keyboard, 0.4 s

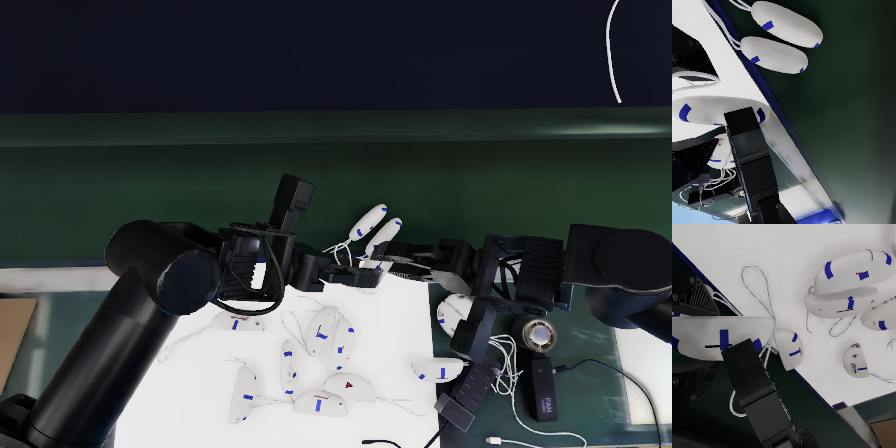R 99 646 70, -71 69 17, -59 -70 40, 41. L 66 644 50, 77 64 0, 59 -70 -39, 53. Camera 752, 2 98 20, 100 -2 0

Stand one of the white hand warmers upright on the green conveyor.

R> x10 L> d6 f6 w1 x32
